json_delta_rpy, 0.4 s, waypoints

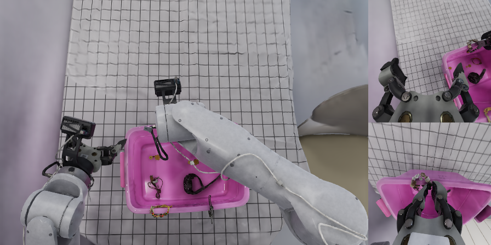R 501 35 195, 20 4 -98, 20 -98 0, 9. L 455 234 244, 79 -14 -60, -17 -99 0, 121. Camera 317 36 996, 24 -3 -97, 5 -100 4

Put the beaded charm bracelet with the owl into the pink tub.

{"right": {"position": {"x": -0.8, "y": 1.3, "z": 13.0}, "rotation": {"roll": 0.1, "pitch": 0.1, "yaw": -0.1}, "grip": 0.03}}
